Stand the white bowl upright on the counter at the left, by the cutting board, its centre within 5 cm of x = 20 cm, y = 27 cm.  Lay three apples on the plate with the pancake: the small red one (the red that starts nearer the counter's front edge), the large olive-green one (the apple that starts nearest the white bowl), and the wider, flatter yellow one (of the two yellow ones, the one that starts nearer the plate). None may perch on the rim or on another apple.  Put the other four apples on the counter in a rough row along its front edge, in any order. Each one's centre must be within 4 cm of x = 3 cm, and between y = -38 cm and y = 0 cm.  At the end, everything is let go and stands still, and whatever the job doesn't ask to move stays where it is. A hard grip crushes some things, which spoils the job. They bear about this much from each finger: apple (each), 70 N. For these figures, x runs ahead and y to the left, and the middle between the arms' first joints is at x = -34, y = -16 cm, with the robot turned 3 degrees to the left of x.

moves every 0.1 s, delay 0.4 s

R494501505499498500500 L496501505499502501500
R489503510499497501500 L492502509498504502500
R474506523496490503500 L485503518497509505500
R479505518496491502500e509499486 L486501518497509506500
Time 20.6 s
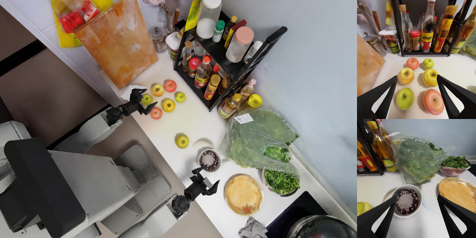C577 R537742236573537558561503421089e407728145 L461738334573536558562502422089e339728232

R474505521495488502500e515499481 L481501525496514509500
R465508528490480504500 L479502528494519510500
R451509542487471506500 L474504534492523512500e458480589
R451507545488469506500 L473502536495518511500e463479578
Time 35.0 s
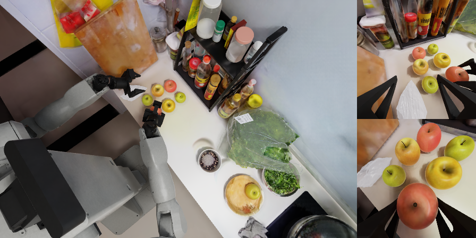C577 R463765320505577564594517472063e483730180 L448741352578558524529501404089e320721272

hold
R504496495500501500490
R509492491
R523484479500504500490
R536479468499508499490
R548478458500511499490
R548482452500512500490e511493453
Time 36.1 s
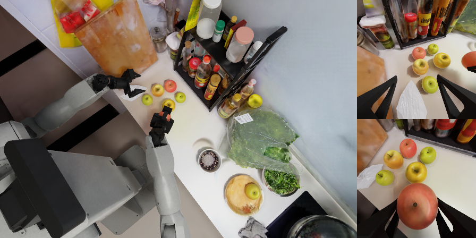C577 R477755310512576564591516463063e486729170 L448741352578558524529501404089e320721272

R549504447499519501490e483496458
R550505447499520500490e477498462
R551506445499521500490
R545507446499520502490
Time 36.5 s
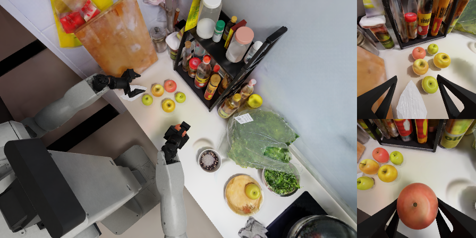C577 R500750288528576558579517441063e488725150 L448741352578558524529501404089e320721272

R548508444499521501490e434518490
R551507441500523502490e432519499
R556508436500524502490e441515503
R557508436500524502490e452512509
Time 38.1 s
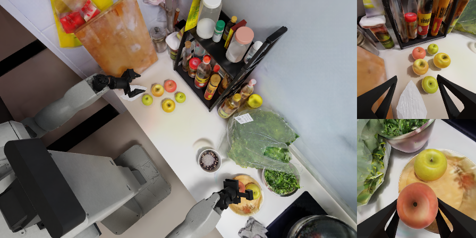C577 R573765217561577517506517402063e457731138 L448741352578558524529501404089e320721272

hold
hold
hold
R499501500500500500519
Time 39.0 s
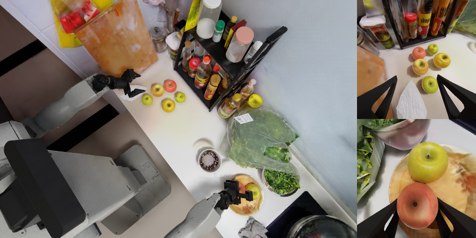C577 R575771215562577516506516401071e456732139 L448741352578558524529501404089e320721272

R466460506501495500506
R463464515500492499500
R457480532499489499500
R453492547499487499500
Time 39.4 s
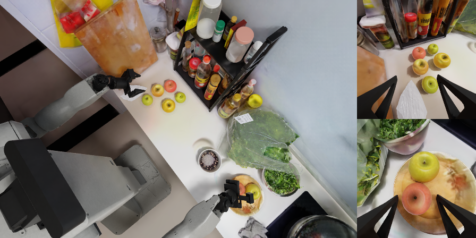C577 R572762213562576516506516401086e452733140 L448741352578558524529501404089e320721272

R452499555499484499500
R456500552499483498500
R459499551499482497500e503501502
R461498551499481496500e508501504
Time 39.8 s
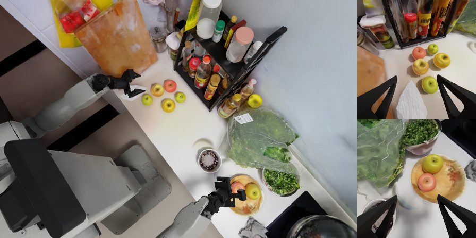C577 R558749222562575523518515403089e447732138 L448741352578558524529501404089e320721272

R461496552499481496500
R458498554499480497500
R461497552498480496500
R463497552498480496500
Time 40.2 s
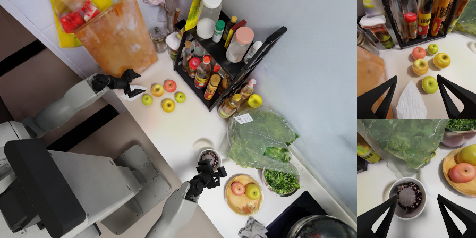C577 R541751241557574535538513409089e446732138 L448741352578558524529501404089e320721272

R463497553499480496500
R464498552499480496500e539499520
R463498553498481496500e541499526
R464497554498481496500
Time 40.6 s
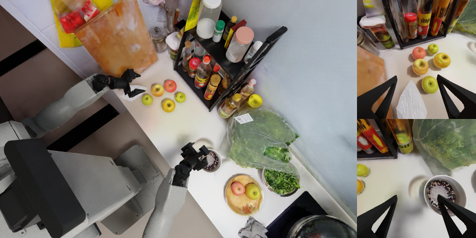C577 R520749267547572552566510426089e453733142 L448741352578558524529501404089e320721272

R464496557499482496500
R461495558500484496500
R462497556500487497500e526497548
R462499555499488498500e526495550
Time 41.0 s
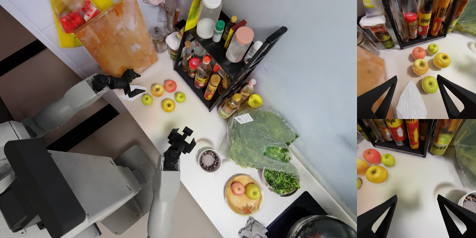C577 R505749285536571561583506444089e464733148 L448741352578558524529501404089e320721272

R472502550500491498500e522494547
R480504545500494497500
R490505529
R497508515e514494515
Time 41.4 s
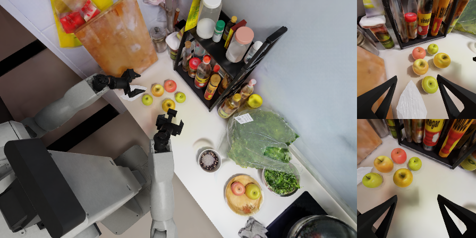C577 R486750309522571567594502467089e474733166 L448741352578558524529501404089e320721272

R499509504e514494504
R504506499
R509498500
R503501500
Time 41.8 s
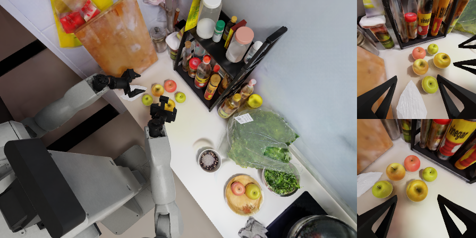C577 R479750323519570569596500474089e479732180 L448741352578558524529501404089e320721272

hold
hold
hold
R502506502
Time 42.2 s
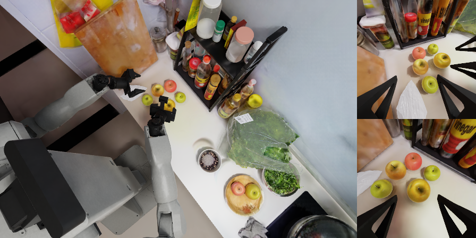C577 R478753324518571569597500474089e482730181 L448741352578558524529501404089e320721272

R503513505
R506526510
R506536515e513493513
R505536515e513493515
R507527515
R509515512
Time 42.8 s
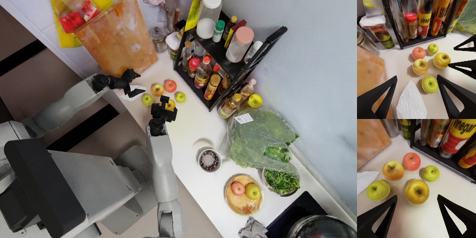C577 R480756326519570569596500474089e483730181 L448741352578558524529501404089e320721272

R502509508
R498505503500500501460
R497502501500499501460
R498500501500500500460e507496502
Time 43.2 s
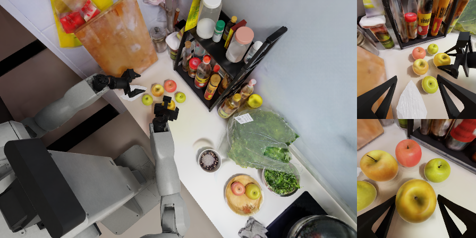C577 R482769330519571568596499474089e486728185 L448741352578558524529501404089e320721272

R499500500500500500460e508496502
R499497501500499500460
R501495500500500500460
R502487500
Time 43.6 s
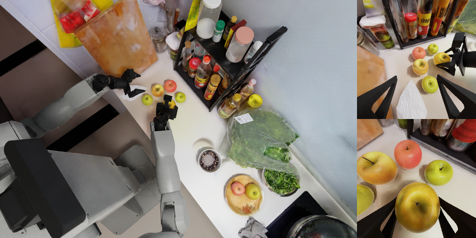C577 R483771332519570568596500474072e486728187 L448741352578558524529501404089e320721272

R501481500
R499478501
R499479501e512494502
R500488501e512494502
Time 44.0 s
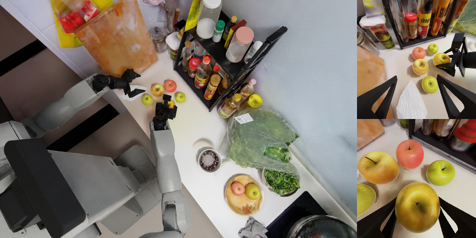C577 R482770332519571568597500474072e488727188 L448741352578558524529501404089e320721272

R503492502
R502497501
hold
hold
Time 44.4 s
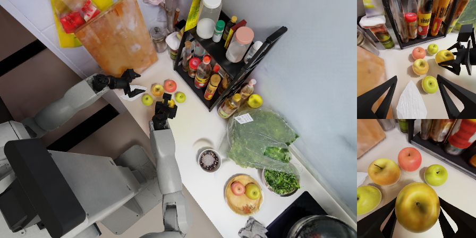C577 R482764332518572567596500473072e489727188 L448741352578558524529501404089e320721272

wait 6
R504496495
R508491490
R520483473
R532477461e529488461
R544477448e537481448
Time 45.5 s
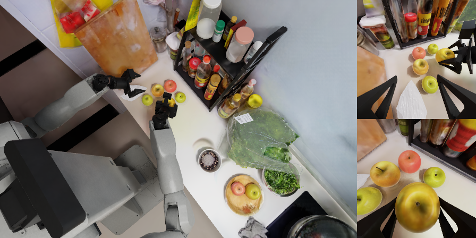C577 R482763332519571568596500473072e492725187 L448741352578558524529501404089e320721272

R550480442
R553483436e535471434
R553486431e534465428
R556492424e533458421
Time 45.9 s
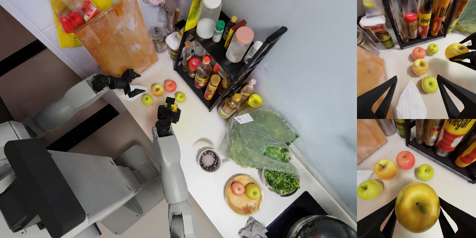C577 R486757324517571568597501474072e496724180 L448741352578558524529501404089e320721272

R562493418e530451415
R568495412e526444410
R571496405e522437406
R575498399e517430403
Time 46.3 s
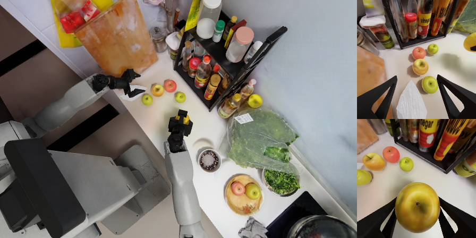C577 R502751303518571568597500474072e508715159 L448741352578558524529501404089e320721272

R575498397e512426405
R565497411e508435421
R566496409e505432423
R554496425e503443439
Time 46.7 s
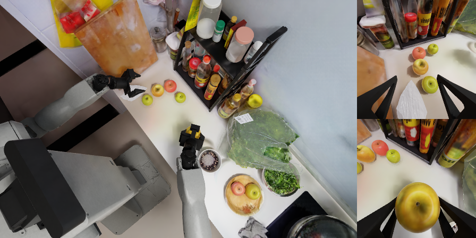C577 R516750286518571568596501474072e514704141 L448741352578558524529501404089e320721272

R555497423e500440442
R543498440e499454457
R546499436e497452459
R550501433
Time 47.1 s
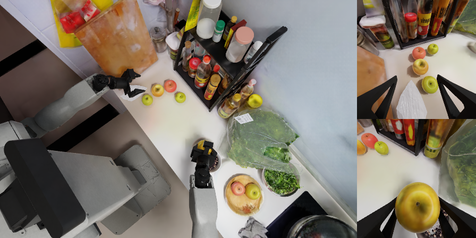C577 R529750269518571569596501473072e516693125 L448741352578558524529501404089e320721272

R552503430
R555504428
R555501429
R552500433
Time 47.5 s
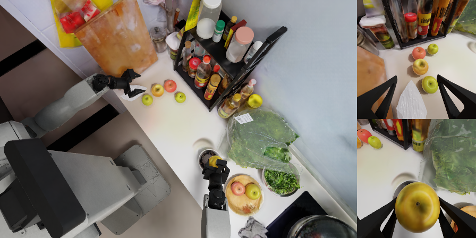C577 R542748249517570570597501475072e516677109 L448741352578558524529501404089e320721272

R549504438
R546509441
R533526456
R521540470
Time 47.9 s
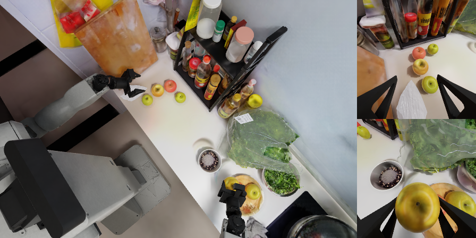C577 R562749220517570569597501475072e514658097 L448741352578558524529501404089e320721272

R505545488
R496542499
R496527504e496527506
R501516503e496520504
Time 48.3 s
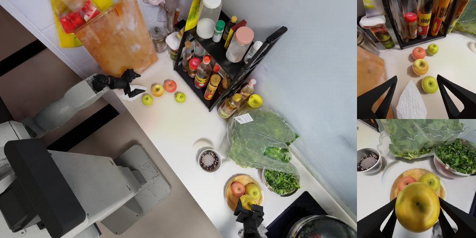C577 R578751202520570569596499474072e513651094 L448741352578558524529501404089e320721272

R503507500
R499508496
R500503498
hold
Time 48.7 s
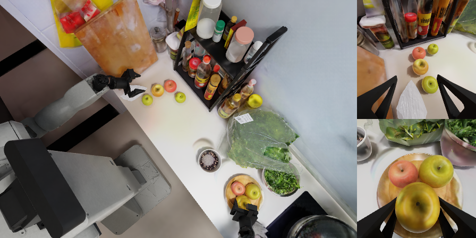C577 R578768199518571568597500474072e513661097 L448741352578558524529501404089e320721272

hold
hold
hold
R500500500500500500519 L498503494500500501495
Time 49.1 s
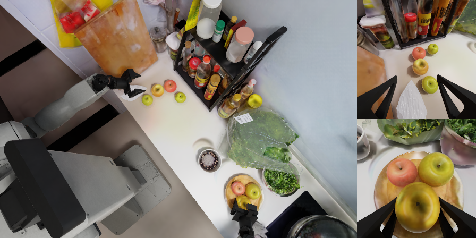C577 R578769199518571568597500474072e512663097 L448741352578558524529501404089e320721272

R501500500500500500519 L496506489499500502495
R500493496500500500517 L491516475497502508500
R498486492 L487524465496503513500
R496471483 L489526466497503511500
R497473484 L493514484499501506500e488491502
R497468480 L495514487500501505500e490492503
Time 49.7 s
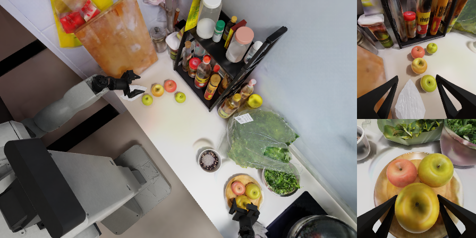C577 R578769199518571568597500474087e512664097 L447741351578558523528500404084e320720271

R496476487 L497510491500501503500
R488475481 L500510495
R487481485 L501506499
R481478482 L503507499e499498507
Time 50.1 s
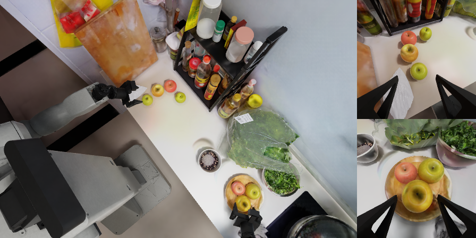C577 R577760195519570569596500474089e512652094 L443750339570569518526500403084e315717269

R486482484 L502506501e497497508
R488486484 L501504499
R489488488
R490494493
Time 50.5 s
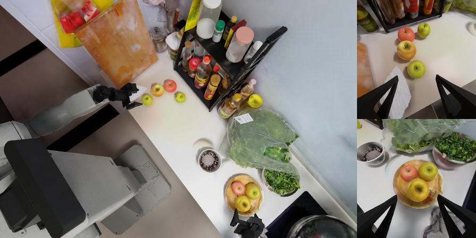C577 R574750190519570569596500474089e511639091 L443753337568571518526500403084e314716270

R494499496
hold
hold
hold
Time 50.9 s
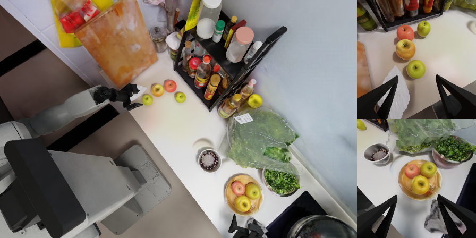C577 R570744185519570568596499474089e510629089 L443755337568571518525500403084e313716271

L503506501
L507513503
L514527505
L520534507
L518533507e518510511
L516527506e515508510
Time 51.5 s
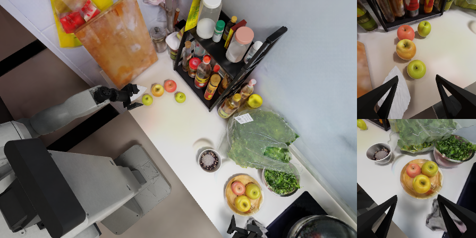C577 R569744185519571568596500474089e510628089 L444756337568571518525500403084e314716272

L510518505
L507511505
L502507502500500501460
L501504499499500501460
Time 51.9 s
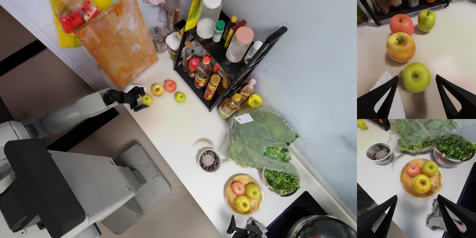C577 R569744185519571568596500474089e510628089 L449768338568571518525500403084e319719274

L499503498499500501460
L499502499500500501460
L498500499500500501460
L499497499499500501460
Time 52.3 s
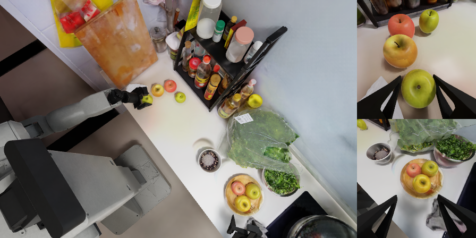C577 R569744185519571568596500474089e510628089 L454771341569570518525501403065e323721276

L499488499
L499482499
L501478500e493494508
L503477500e493493510
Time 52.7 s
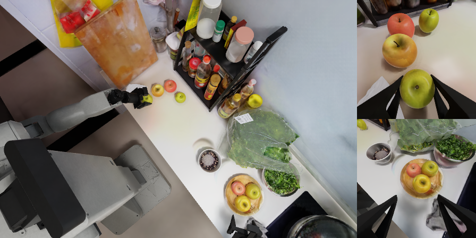C577 R569744185519571568596500474089e510628089 L453771340569570518525500403059e322721276

L501486500
L501493501
L501497500
L501498499
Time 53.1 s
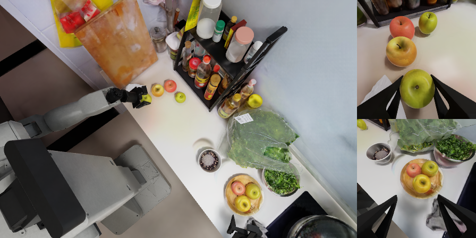C577 R569744185519571568596500474089e510628089 L453767340567572517526499403059e322720277

L501498499
L501498500
L501498500
L501498500
L501498500
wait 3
L503497494
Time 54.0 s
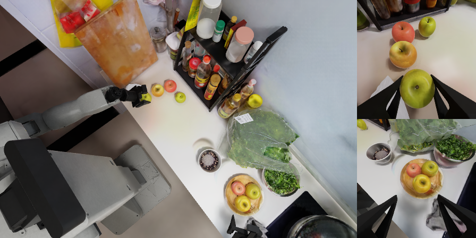C577 R569744185519571568596500474089e510628089 L453764340567572518525500403059e321719279

L507495487501501500490
L518491468500505499490
L525489453499508500490
L532487442499512500490e507502510
L536485440501514499490e511503517
L537487442502517499490
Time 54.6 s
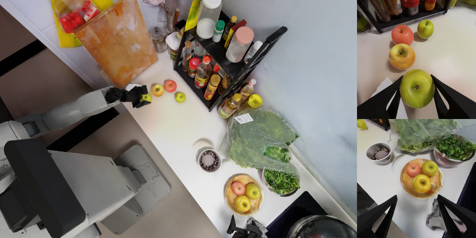C577 R569744185519571568596500474089e510628089 L455762337568571518525501403059e321720279

L536490445502518500490
L537493445501519500490
L538494443501519499490
L538495444501519499490
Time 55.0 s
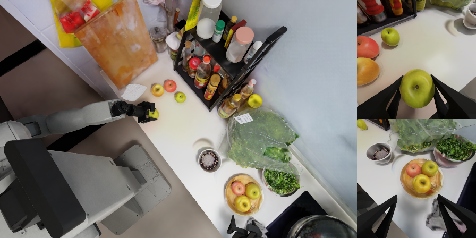C577 R569744185519571568596500474089e510628089 L466760311570572504507498400059e324721281

L538497445501519499490
L539499444502519500490
L541499441502518499490e555512516
L543503438501517499490e558513508
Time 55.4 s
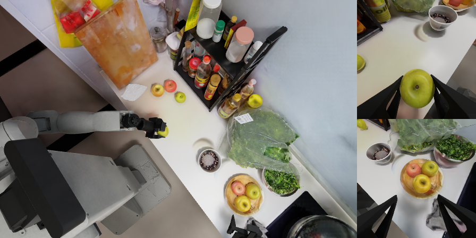C577 R569744185519571568596500474089e510628089 L478758289569571488484499401059e332723289

L545507435500517499490e562514501
L542512442500513499490e556513491
L537516451501509499490
L524521471501504499490
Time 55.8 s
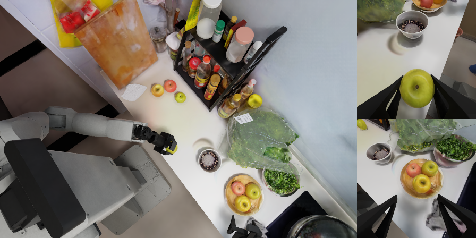C577 R569744185519571568596500474089e510628089 L491759264563572470457500410059e350728295

L513525483
L504523494
L500520499
L499510500
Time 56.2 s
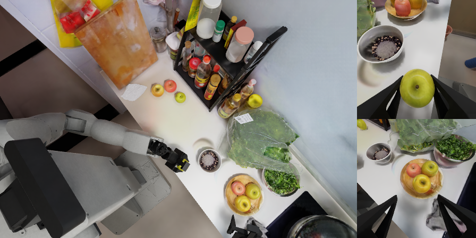C577 R569744185519571568596500474089e510628089 L506764242558571460443501418059e369732292

L499504499
L499503499
L499504499
L499503499
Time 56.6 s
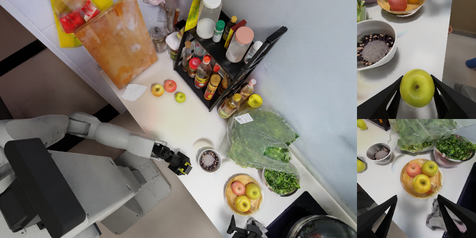C577 R569744185519571568596500474089e510628089 L508771240558571460442501418059e371733289

L499502499
L499502499
L499502499
L499502499
hold
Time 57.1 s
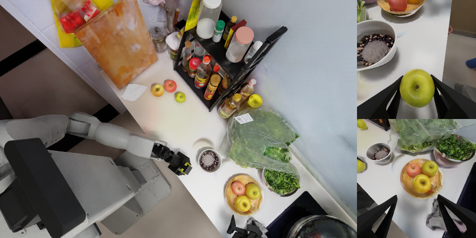C577 R569744185519571568596500474089e510628089 L508771240558571460442501418059e371733289

L499501499500500501519
L499501500500500500519
L497494502500500500518
L495487505500500500505
L489469510500499500514
L483455517500498499514
L476452530500494498509
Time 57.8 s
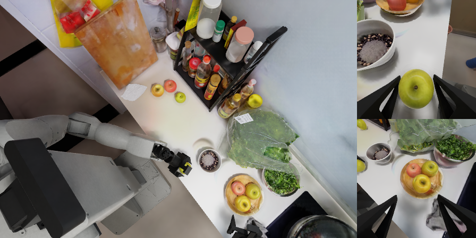C577 R569744185519571568596500474089e510628089 L508772239558571460442501418073e371733289

L471458540500491499500
L468478552500487500500
L468492559500485499500
L468501563500483500500
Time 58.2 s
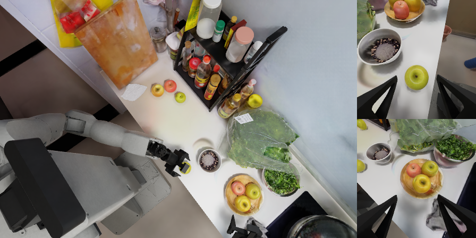C577 R569744185519571568596500474089e510628089 L504762242558571461443501418088e368732292

L466504561500482500500
L469501559499481499500
L469500559499480498500
L469501560499479499500
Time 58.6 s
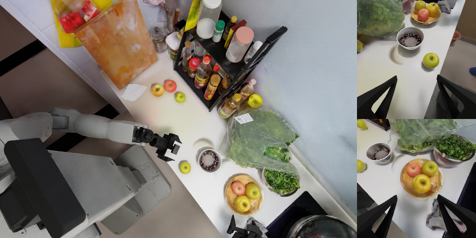C577 R569744185519571568596500474089e510628089 L495749262566569471459502409089e353729294

L470501558499479499500
L472499558499479498500e479495479
L473499557499480497500e484496483
L473499559499482498500
